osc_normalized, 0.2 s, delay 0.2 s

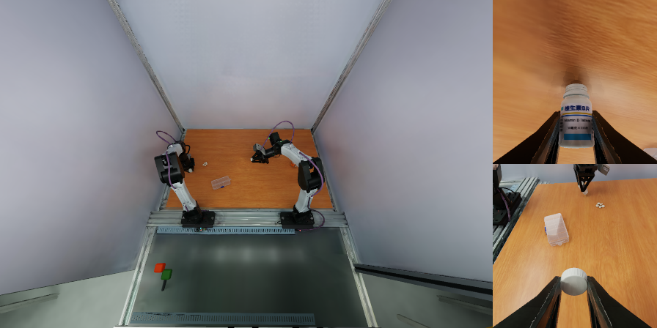R 334 -38 173, -10 85 -51, 99 7 -8, 23. L 326 409 39, -12 -4 -99, 31 -95 0, 27. Camera -162 6 967, 50 0 -86, 0 -100 0

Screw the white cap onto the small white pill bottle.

[0.000, 0.000, 0.000, 0.000, 0.000, 0.000, 1.00, 0.000, 0.001, 0.002, -0.039, 0.116, 0.002, 1.00]
